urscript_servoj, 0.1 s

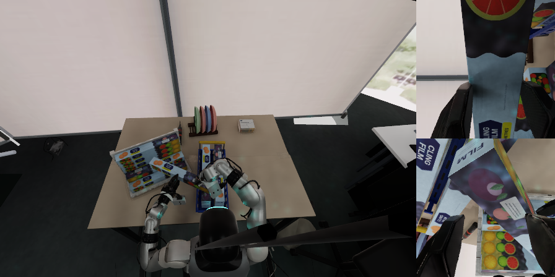R joints -146 -27 105 40 11 -71 54, 282 49 252, 31 17 -93, -50 86 -1, 55. L joints -5 43 22 -28 34 -20 -25, 314 170 201, 90 -45 -1, -1 0 -100, 39. Camera -87 48 1020, 62 -3 -79, -3 -100 2
servoj([-2.5481, -0.4765, 1.8251, 0.6993, 0.2002, -1.2349, 0.9470]) # right
rq_move(83) # right
servoj([-0.0944, 0.7588, 0.3796, -0.4880, 0.5902, -0.3404, -0.4425]) # left
rq_move(132) # left

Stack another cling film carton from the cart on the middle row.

servoj([-2.5413, -0.4495, 1.8986, 0.7442, 0.3023, -1.1413, 1.0263]) # right
rq_move(81) # right
servoj([-0.1324, 0.6983, 0.3683, -0.4923, 0.7517, -0.1599, -0.4588]) # left
rq_move(170) # left
